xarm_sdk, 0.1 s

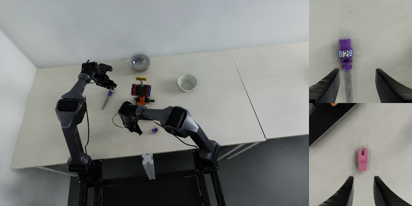R 201 76 54, -2 2 -100, -76 -65 0, 23. L 462 205 106, 14 -16 -98, -49 -87 7, 46. Camera -156 -33 998, 47 -3 -88, -9 -100 -1
right.set_servo_cartesian([200.6, 76.4, 54.1, -180.0, 1.6, -49.2])
right.set_gripper_position(200)
left.set_servo_cartesian([462.3, 205.4, 105.6, 175.9, -11.6, -28.5])
left.set_gripper_position(390)

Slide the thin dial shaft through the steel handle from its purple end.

left.set_servo_cartesian([470.9, 209.6, 88.3, 177.9, -9.1, -27.0])
left.set_gripper_position(400)
